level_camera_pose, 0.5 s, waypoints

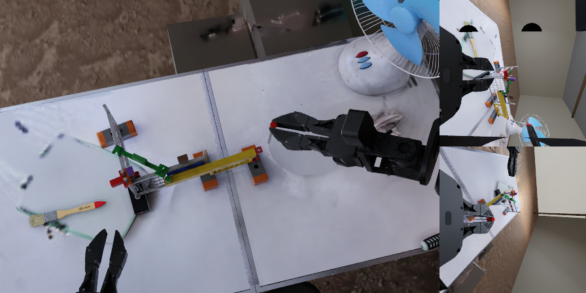R 118 852 342, -79 49 37, 37 -10 92, 13. L -227 960 141, 7 24 97, 100 2 -8, 21. Camera 1112, 0 94 34, 100 0 0
R529713336421549537537490592013 L443740285507524597600502492021

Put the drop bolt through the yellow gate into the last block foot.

R526713333420545540542496591000
